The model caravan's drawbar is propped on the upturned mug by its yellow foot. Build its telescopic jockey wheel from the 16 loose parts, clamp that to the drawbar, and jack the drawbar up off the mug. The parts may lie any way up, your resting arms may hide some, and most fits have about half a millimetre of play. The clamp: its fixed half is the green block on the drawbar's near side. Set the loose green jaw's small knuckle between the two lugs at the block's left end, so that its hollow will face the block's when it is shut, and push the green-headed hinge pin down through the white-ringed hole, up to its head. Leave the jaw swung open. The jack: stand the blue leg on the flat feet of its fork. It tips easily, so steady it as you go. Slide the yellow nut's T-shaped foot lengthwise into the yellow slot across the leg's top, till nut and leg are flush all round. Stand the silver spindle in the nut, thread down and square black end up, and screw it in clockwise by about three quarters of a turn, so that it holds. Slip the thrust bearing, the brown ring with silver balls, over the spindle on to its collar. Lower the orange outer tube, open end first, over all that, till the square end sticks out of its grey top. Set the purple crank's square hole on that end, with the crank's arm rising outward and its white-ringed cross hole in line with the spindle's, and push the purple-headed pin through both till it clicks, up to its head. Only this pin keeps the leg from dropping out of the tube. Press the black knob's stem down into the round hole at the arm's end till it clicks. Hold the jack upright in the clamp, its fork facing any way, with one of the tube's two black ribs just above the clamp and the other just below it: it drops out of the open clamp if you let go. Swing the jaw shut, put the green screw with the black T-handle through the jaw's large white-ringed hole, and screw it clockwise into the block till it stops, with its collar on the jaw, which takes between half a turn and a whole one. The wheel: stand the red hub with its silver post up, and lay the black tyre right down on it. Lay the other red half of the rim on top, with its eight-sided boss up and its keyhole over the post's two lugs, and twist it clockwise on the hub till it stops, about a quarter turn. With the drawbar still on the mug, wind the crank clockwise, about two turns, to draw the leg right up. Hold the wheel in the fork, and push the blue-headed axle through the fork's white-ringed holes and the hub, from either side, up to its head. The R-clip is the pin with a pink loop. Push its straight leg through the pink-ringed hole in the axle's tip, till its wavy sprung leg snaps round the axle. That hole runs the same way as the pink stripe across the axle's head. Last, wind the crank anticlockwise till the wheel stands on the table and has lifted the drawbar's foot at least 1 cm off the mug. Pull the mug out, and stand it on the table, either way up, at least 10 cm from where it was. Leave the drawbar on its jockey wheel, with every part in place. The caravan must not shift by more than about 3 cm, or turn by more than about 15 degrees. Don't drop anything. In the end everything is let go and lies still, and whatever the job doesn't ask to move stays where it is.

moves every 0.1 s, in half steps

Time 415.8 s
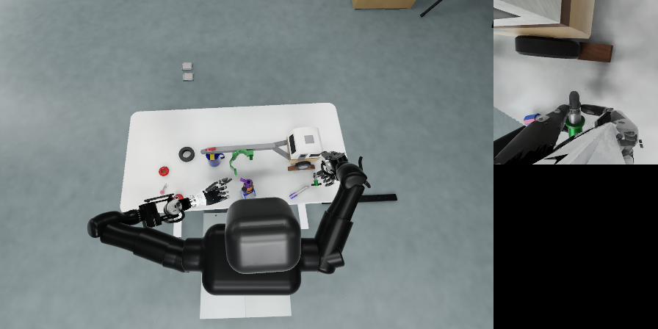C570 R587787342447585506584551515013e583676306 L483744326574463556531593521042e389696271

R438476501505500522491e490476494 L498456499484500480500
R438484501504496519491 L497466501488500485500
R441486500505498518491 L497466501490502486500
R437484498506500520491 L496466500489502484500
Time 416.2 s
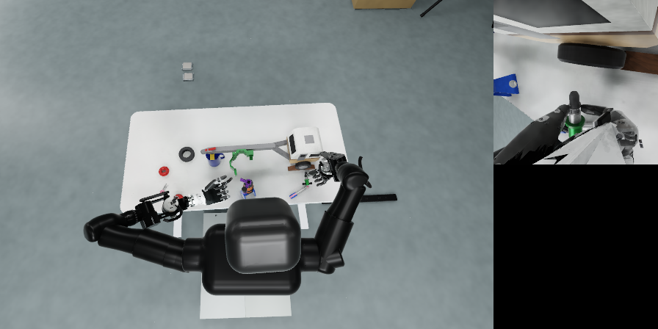C570 R574783342434575509575563518013e583672305 L483736326569459560545589509042e389693269

R433480497507500523491 L494464498489500484500
R461488499503500514491 L496480500494500491500
R461486499503500514491 L496478500492500490495
R444480498506500520491 L494470498488502485495
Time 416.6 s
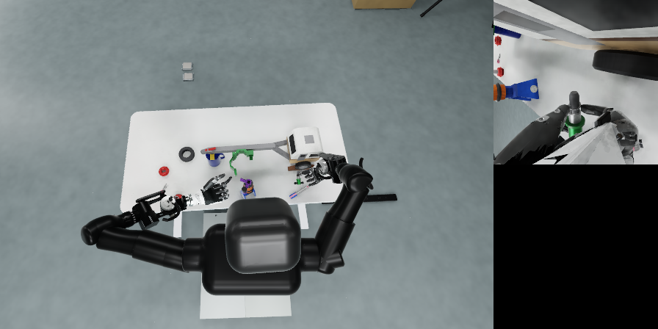C570 R563779342425566511566572521013e584671303 L483731325565457563553585502039e388691267

R433474497507500523491 L492464497489502484500
R462484497503500514491 L494478498494500491500
R462480500506498513491 L496480500494500491500
R450470501509500520491 L497472501488502485500
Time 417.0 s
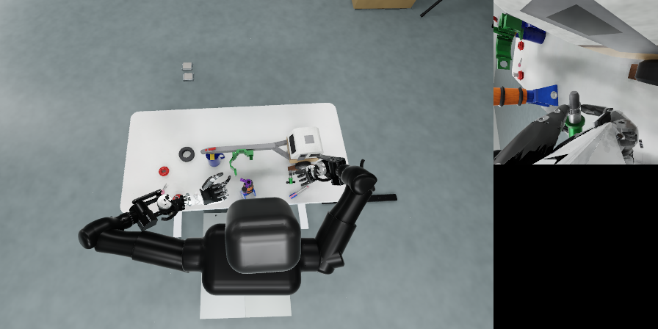C570 R553775342418555514557578525013e585669302 L482726325562456566561579495038e388690265

R438462501508500524491 L497466501486502484500
R464478501506500513491 L496478502494500491500
R469472504509500513491 L499480502494500491500
R458458506510500518491 L502472501490502486500
